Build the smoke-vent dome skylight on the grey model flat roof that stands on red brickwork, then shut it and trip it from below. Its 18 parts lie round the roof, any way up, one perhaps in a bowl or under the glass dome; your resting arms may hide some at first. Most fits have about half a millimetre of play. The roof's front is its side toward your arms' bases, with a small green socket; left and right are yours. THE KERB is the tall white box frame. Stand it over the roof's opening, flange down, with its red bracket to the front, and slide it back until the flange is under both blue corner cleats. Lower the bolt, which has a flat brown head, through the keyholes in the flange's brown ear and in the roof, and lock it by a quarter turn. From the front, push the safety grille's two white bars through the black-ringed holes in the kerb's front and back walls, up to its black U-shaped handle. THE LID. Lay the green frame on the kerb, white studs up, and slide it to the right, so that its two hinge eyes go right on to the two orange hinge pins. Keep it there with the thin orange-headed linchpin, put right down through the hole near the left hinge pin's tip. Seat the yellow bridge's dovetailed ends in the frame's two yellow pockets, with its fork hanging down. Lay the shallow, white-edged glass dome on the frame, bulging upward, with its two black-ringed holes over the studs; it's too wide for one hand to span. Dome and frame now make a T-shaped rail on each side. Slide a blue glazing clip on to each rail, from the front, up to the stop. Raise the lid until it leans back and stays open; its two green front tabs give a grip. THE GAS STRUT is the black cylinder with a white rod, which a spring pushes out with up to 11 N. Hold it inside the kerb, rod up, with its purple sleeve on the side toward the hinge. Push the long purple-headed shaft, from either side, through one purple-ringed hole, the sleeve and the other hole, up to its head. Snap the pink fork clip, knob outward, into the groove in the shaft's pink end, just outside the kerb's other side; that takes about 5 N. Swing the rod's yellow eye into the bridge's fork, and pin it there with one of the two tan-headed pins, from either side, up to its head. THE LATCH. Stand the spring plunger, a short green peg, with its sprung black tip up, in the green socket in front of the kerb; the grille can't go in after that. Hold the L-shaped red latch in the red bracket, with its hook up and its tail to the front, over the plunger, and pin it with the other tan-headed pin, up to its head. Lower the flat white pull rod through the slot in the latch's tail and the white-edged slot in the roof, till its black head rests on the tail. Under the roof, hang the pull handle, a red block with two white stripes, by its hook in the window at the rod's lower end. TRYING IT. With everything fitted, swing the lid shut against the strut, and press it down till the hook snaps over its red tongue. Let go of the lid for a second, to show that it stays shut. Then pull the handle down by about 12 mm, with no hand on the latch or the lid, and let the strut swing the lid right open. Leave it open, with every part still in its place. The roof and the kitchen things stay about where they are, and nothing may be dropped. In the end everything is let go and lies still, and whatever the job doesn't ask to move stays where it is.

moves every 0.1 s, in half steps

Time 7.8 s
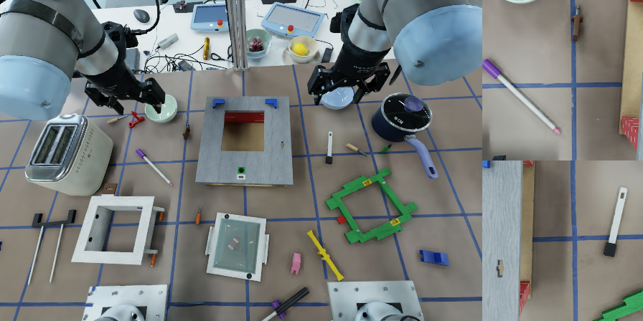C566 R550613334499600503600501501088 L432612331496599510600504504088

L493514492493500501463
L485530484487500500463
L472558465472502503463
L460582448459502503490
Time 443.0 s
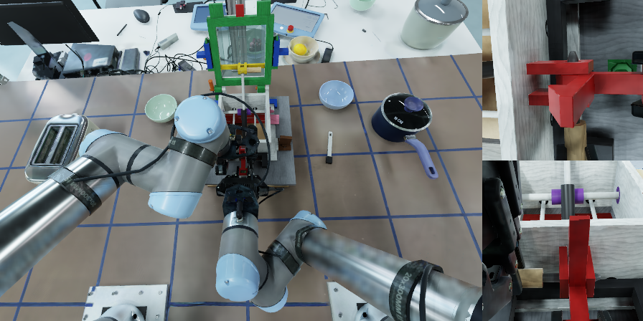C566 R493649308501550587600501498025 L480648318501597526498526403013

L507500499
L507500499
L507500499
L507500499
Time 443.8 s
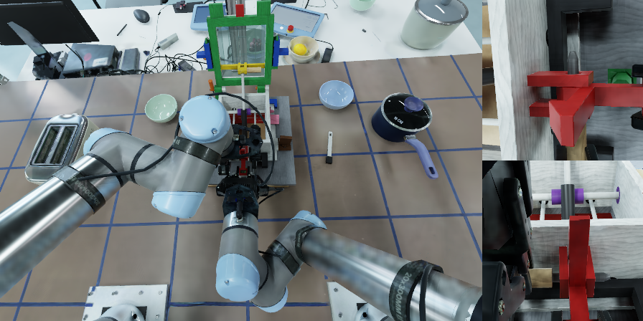C566 R493649308501550587600501498025 L482648318501597526498526403013

L507500499
L507500499
L507500499
L509500500
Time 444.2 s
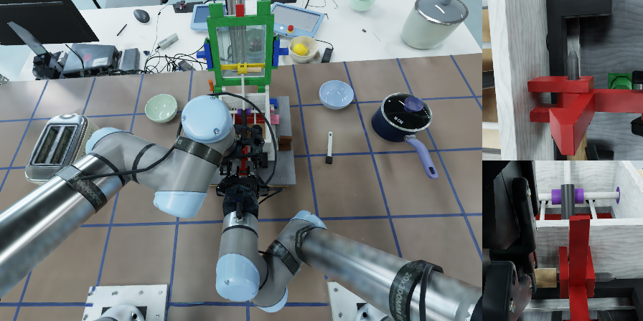C566 R493649308501550587600501498025 L483648318501597526498526403013

L509500500
L509500500
L507500499
L500500500
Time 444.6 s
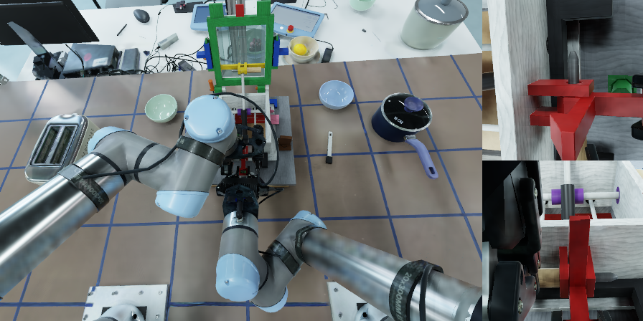C566 R493649308501550587600501498025 L483649318500597526498526403013

hold
L498500499
L496498500
L496498500
L496498498
L496498498
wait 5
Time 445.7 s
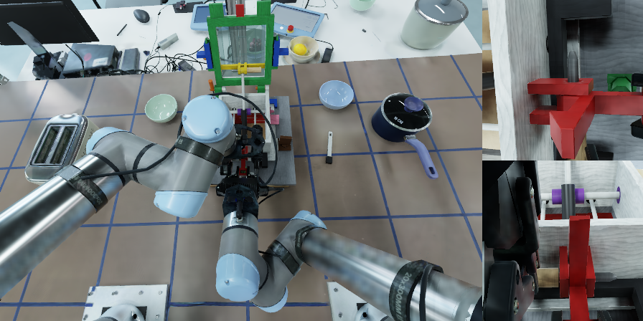C566 R493649308501550587600501498025 L483648318501597526498526403013

R501500498501500498514 L500500500500500500514
R501500498501500498510 L500498500500500500510
R503500499501500498510 L500500500500500500510
R502500501500500500510 L500500500500500500510
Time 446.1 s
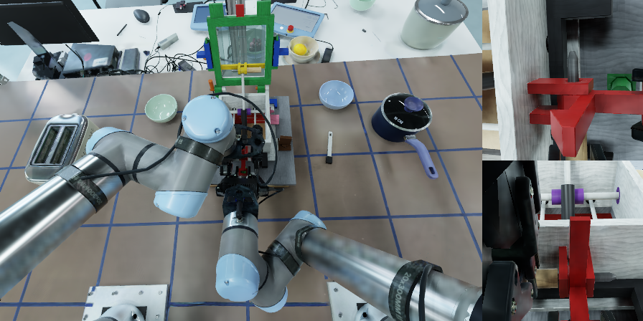C566 R493649308501550587600500498033 L483648318501597526498526403023

R500492485500500500505
R501484470
R502470448
R503456433500502500500
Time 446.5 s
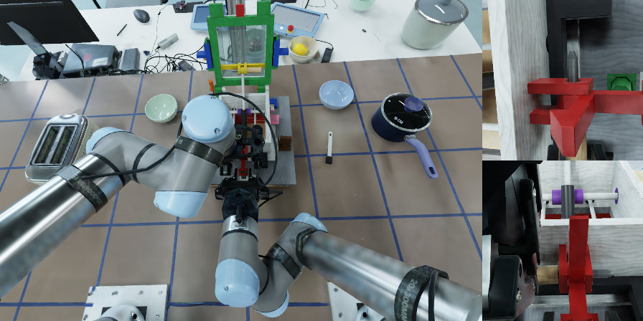C566 R493648305501550587600500498035 L483648318501597526498526403023

R534450456497510501500
R565448484497518501500
R611454518495528502500
R647462544494536504500
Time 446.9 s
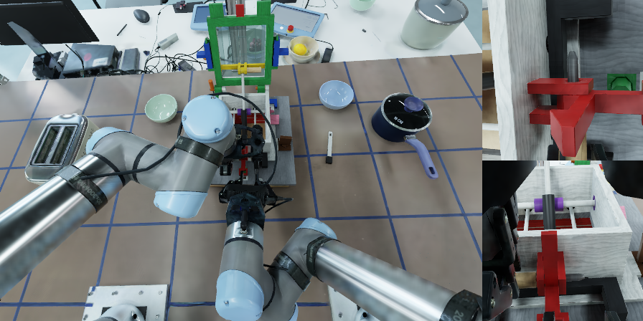C566 R500642302506551586600501492035 L483648318501597526498526403023

R680476559493544506500
R701488565492548507500
R716504558492552507500
R723514551492554507500
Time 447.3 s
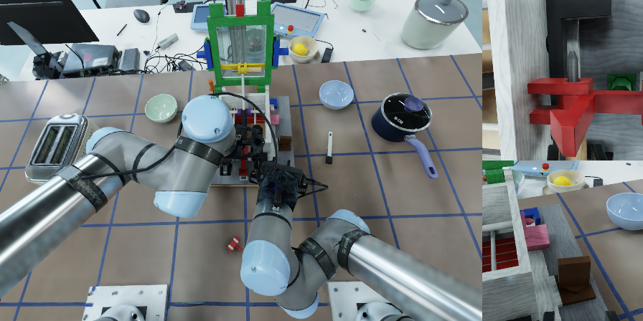C566 R523640309521553582596502473035 L483648318501597526498526403023

R722542539488548508500 L500482496
R717566531484540506500 L500466491
R694606524475522506500 L501438483
R672636518471506506500 L503416479
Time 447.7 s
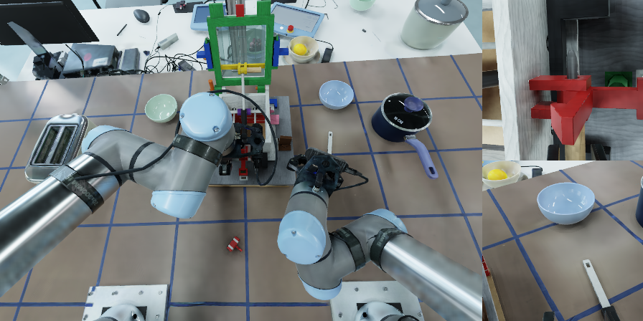C566 R548647314533559573590502457035 L483645317501597526498526403023

R635656512469488505500 L501428461511502514500
R607668508471474506500 L495444445522502528500
R581662502475466506500 L488478431534504540500
R563650496480464506500 L483508419542504548500
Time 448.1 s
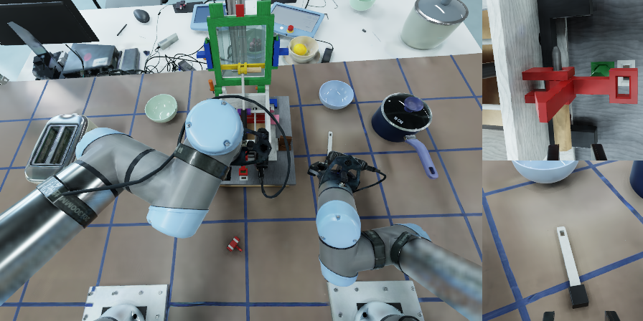C566 R563667316526569568594499465035 L483638311492594533494532406023

R545628492487468505500 L481536427540504543500
R534608489491472505500 L481554436537504535500
R522584490494480504500 L486556454528504524500
R514564493496486503500 L489554466519502516500
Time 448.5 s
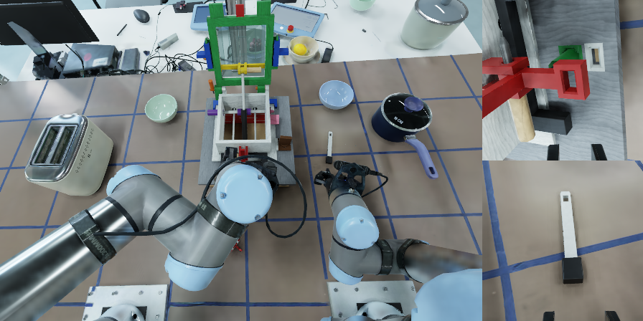C566 R567681315517572567597500476035 L481644303479586547486545412023

R509542495497492501500 L494540480511502510500
R506524496 L496528489506500505500
R504514497 L498516495
R501506498 L499510497
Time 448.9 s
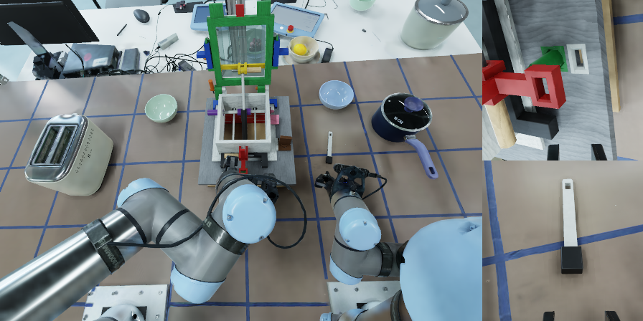C566 R568684314515573567598500479035 L480647301477583550485548414023

L499506497
L500504500
hold
hold
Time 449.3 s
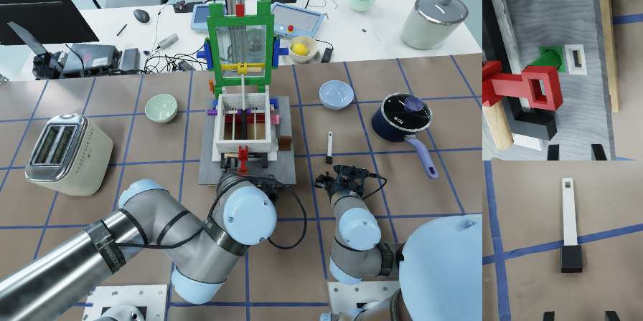C566 R568685314515573567598500479035 L480648301476583550485548414023

hold
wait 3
L496512509500500500480
L492524516499500502480
L487538527499500502480
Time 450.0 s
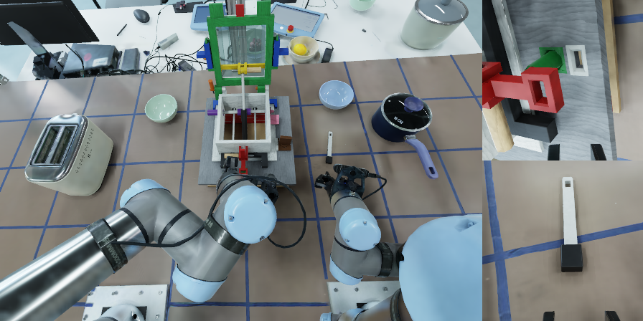C566 R568685314515573567598500479035 L480648302476583551485548414023

L485552533
L484552534498502499495
L485550533
L489536524
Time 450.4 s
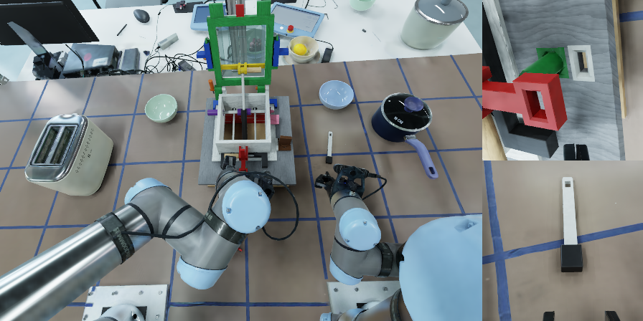C566 R568685314515573567598500479035 L478654306476583550484548414003

L492524516
L496514509
L498508504
L499504502
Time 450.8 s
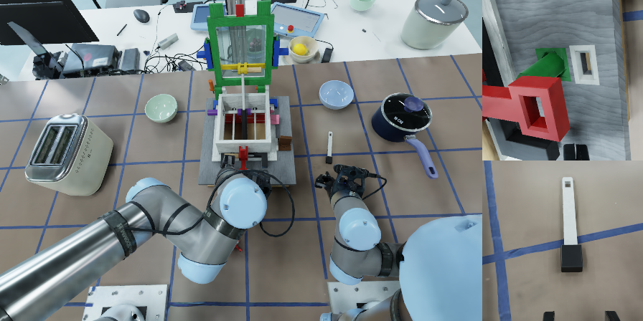C566 R568685314515573567598500479035 L477657308476583550484548413003

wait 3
L499498502
L498498504
L500498504
L499498506
L501498507
L500498509
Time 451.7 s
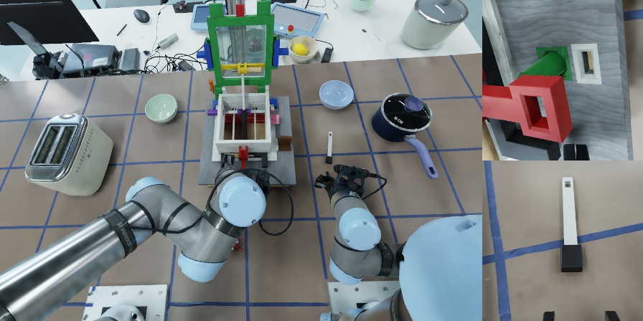C566 R568685314515573567598500479035 L477657308476583550484547413003

L502498510
L502498510
L502498510
L502498510
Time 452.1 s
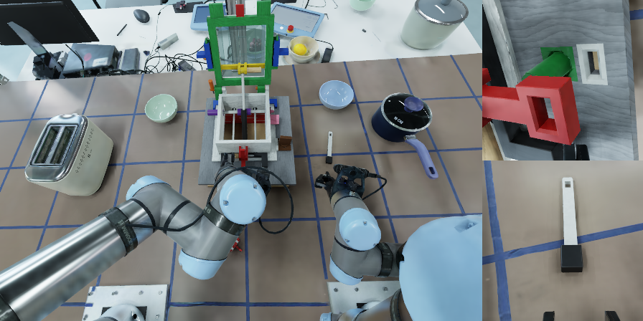C566 R568685314515573567598500479035 L477657309476583550484547413003

L502498510
L502498510
L500498509
L501498507
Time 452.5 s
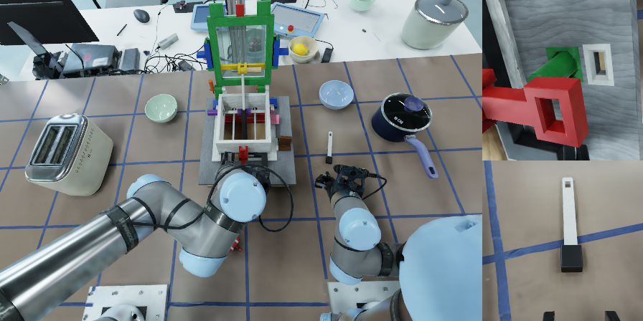C566 R568685314515573567598500479035 L477657310476583550484547413003

L500498504
L501498503
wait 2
L501498503
L500498504
L501498507
L501498507
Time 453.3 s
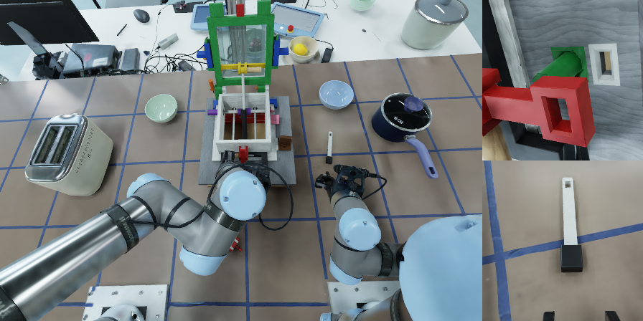C566 R568685314515573567598500479035 L477657311477583550484547413003

L500500500
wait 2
L498500495
L498500495
L497498492
L497498492
L497498492
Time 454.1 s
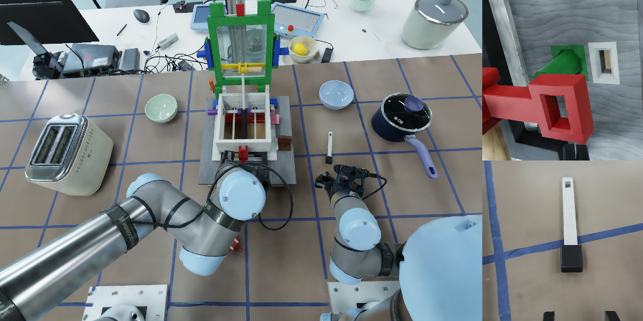C566 R568685314515573567598500479035 L477657311477583550484547413003

L498500495
L498500495
L500500496
hold
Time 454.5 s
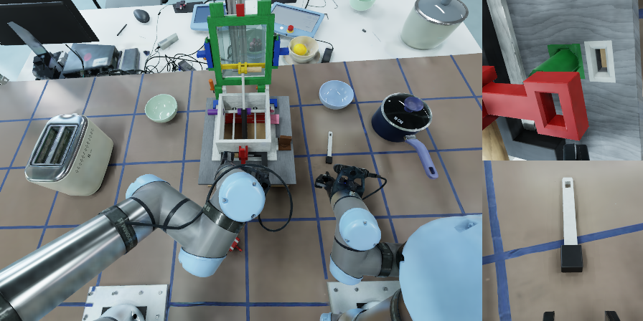C566 R568685314515573567598500479035 L477657310477583550484547413003

hold
hold
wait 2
R504506515500500500505
R506510529500500500505
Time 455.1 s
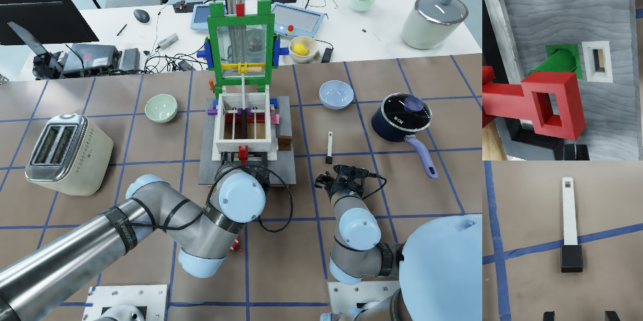C566 R568685315515573567598500479035 L477657310476583550484547413003

R512520554500500500505
R517528576500498500505
R519534586 L501494489
R520538591 L503486475
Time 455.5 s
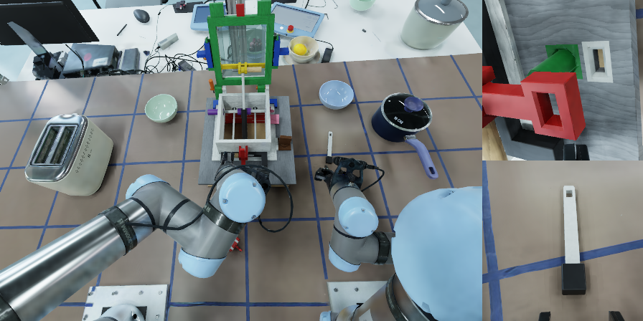C566 R570688322514573567598500479040 L477657310476583550484547413003

R517542581 L509462462
R517548572 L514442451
R513544557 L483436470495492497497
R511540547 L450436494489484495497
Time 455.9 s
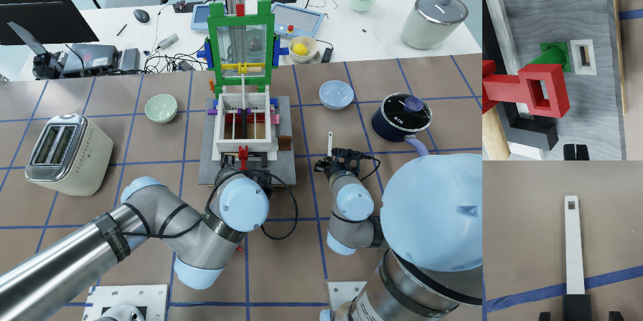C566 R572693331514573567598500480040 L477651305476584549485547413003

R508528530 L403438519482472492497
R504518520 L364442536476464489497
R502510510 L330442542474454486500
R502504505 L307440540471450482500
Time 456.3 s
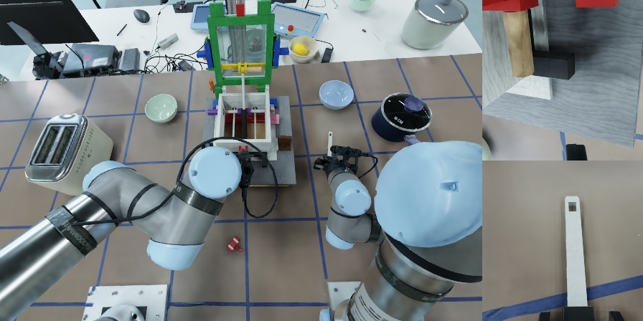C566 R572696334514573567598500480040 L463644309473589538499539408001

L292436529471444478500
L283434516470442475500
L283428496471438471500
L286424482473438468500
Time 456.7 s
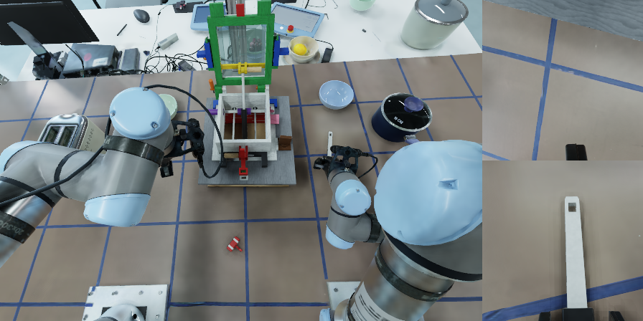C566 R572696335514573567598500480040 L437637312475595520525526407001

L300422464476438467500
L315422452478438466500
L341426444483442466500
L360428440487446467500
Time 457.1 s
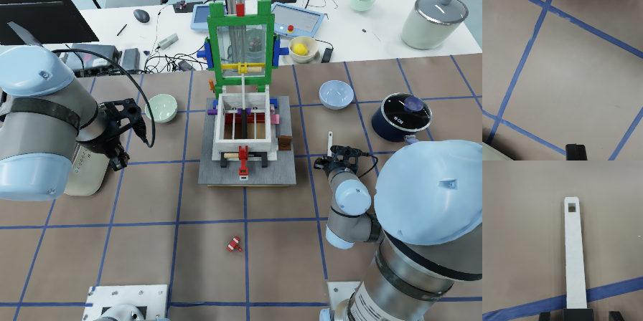C566 R572696335514573567598500480040 L414628307486599506550512415001

L387436443489454471500
L406442445492458474500
L431452455496468480500
L447462462497474483500
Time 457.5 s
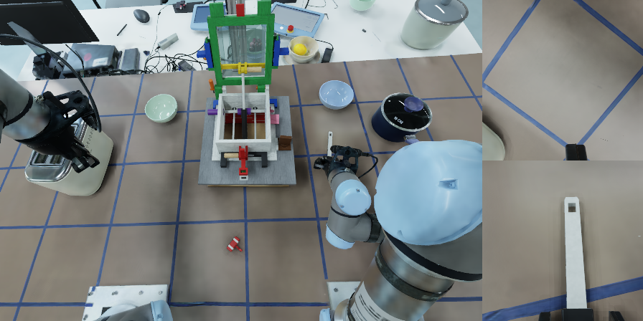C566 R572696335514573567598500480040 L402621301496600500566503425001

L466474473499482488500
L479484484499488493500
L489490490500494496500
L495494496
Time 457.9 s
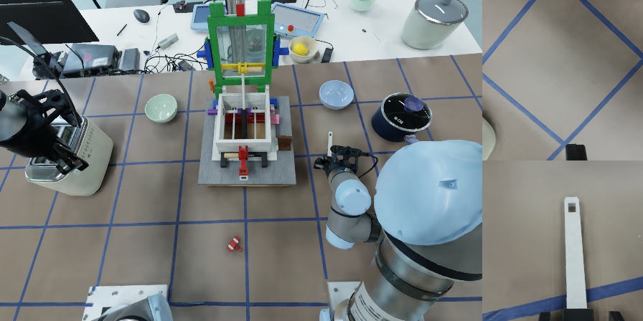C566 R572696335514573567598500480040 L399618298500600500570500429001

L499496497
hold
hold
hold
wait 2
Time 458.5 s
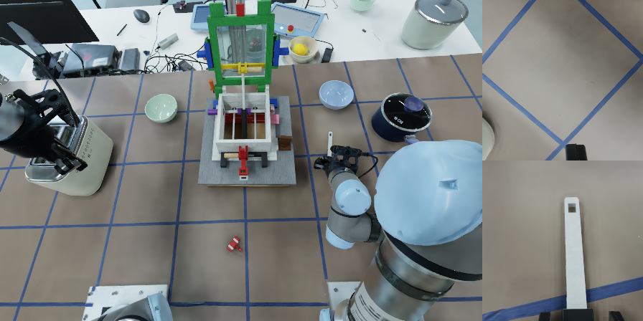C566 R572696335514573567598500480040 L399618298500600500570500429001

R498500499500500500460
R498500499500500500460
R500500500500500500460
hold
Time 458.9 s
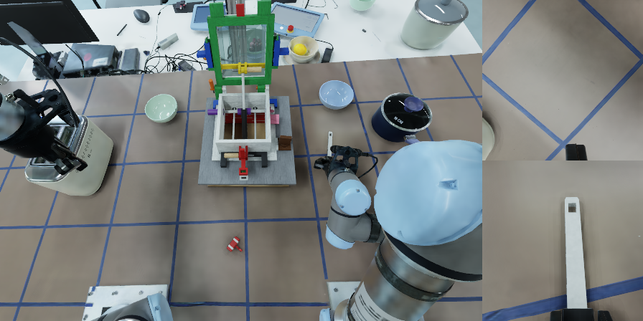C566 R572696335514573567598500480024 L399618298500600500570500429001

R500500500500500500474
R500500500500500500480
R500500500500500500480
R500500500500500500480
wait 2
R500484500
R500466500
R500440500
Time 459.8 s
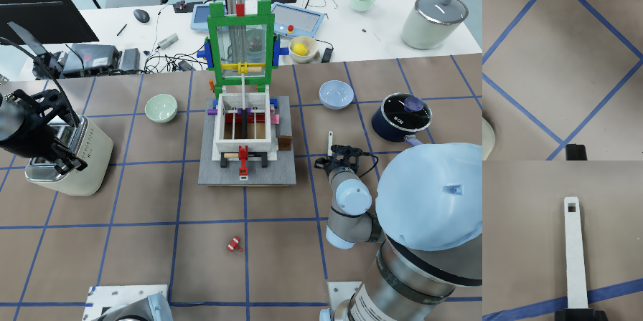C566 R572694335514573567598500480021 L399618298500600500570500429001

R500420500
R500398500
R501384503
R500358504
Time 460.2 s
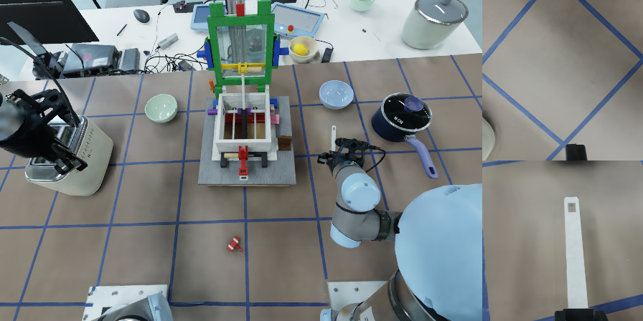C566 R572683335514573567598500480021 L399618298500600500570500429001

R499336506
R500308504
R501290503
R500276500
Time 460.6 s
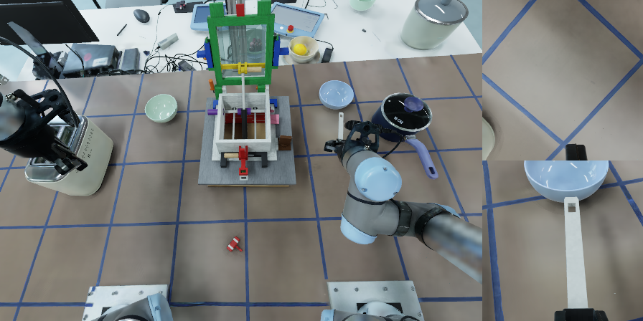C566 R572662335514573567598500480021 L399618298500600500570500429001

R499268497
R499264497
R500264496
R498262495
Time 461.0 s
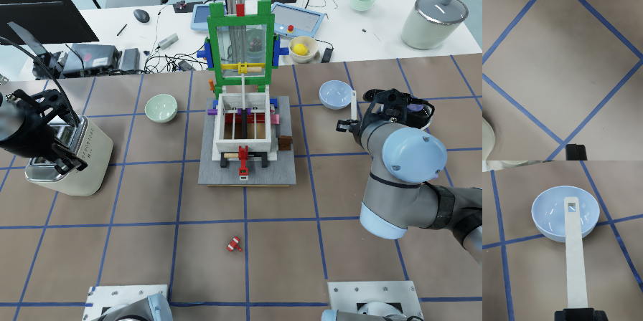C566 R573634336514573567598500480021 L399618298500600500570500429001

R498262495
R488262497500492491490
R477264498499482484490
R447298504493456464490
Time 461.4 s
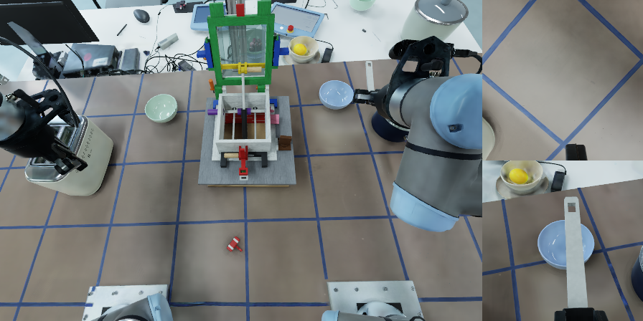C566 R571606336514573567598497483021 L399618298500600500570500429001

R421330509488434446490
R397380512485416429490
R381420513483404419490
R371450511482398415490
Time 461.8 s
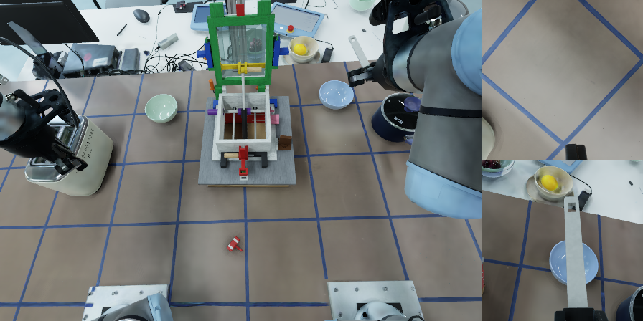C566 R560590337512574567595471515021 L399618298500600500570500429001

R365468506482394410490
R362478498482392410490
R361484491485392409490
R361488482485392409490
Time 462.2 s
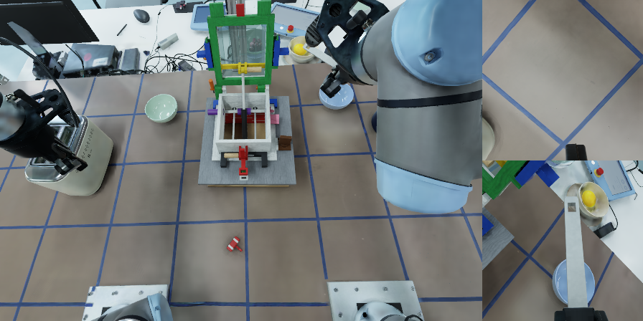C566 R546587337510574566568446550021 L399618298500600500570500429001

R362490475488392408490
R362492465489392409490
R364494456489392409490
R367496445492392408490
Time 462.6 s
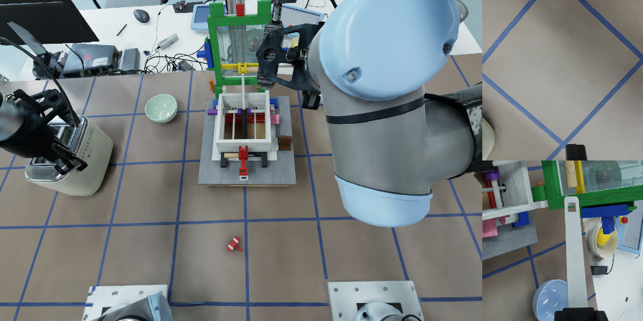C566 R528586333508574567508433574021 L399618298500600500570500429001

R370498437492392408490
R375500427495392407490
R381502420495392407490
R387506412497392408490
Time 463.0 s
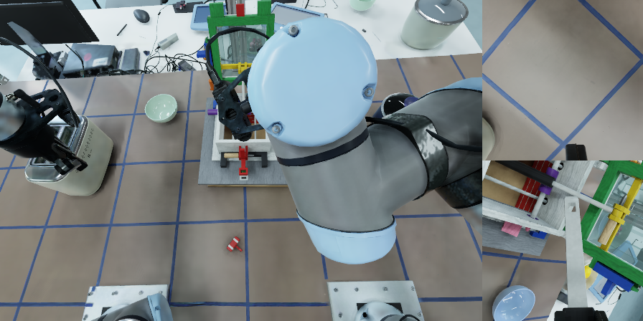C566 R512586324506573568451443566021 L399618298500600500570500429001

R393510404497392406490
R400520396499394407490
R409530392499396407490
R423560396500404414490
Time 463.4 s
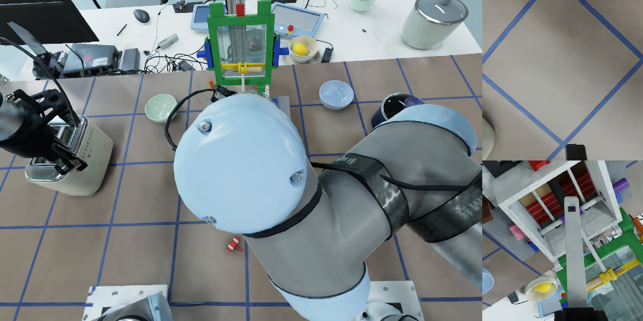C566 R500588312504572569411471535021 L399618298500600500570500429001

R434584401501412421490
R453606425502436444490
R471618449502456461490
R485612475501474478490
